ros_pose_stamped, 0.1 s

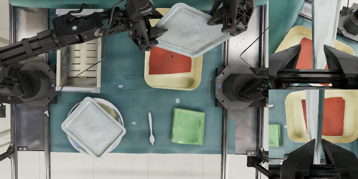R 197 -206 348, -16 42 -90, 98 -7 -21, 11. L 193 -77 317, 20 -84 -50, -93 -33 17, 40. Camera 3 -3 859, -2 1 -100, 2 -100 -1
right_pose: {position: {x: 0.1967, y: -0.2065, z: 0.3476}, orientation: {x: -0.728, y: -0.646, z: -0.082, w: 0.214}}
right_gripper: {position: 0.0106}
left_pose: {position: {x: 0.1928, y: -0.0774, z: 0.3166}, orientation: {x: 0.730, y: -0.468, z: 0.360, w: 0.344}}
left_gripper: {position: 0.0396}

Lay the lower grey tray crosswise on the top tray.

right_pose: {position: {x: 0.1965, y: -0.2067, z: 0.3476}, orientation: {x: -0.728, y: -0.646, z: -0.082, w: 0.214}}
right_gripper: {position: 0.0000}
left_pose: {position: {x: 0.1932, y: -0.0770, z: 0.3181}, orientation: {x: 0.732, y: -0.465, z: 0.361, w: 0.343}}
left_gripper: {position: 0.0000}
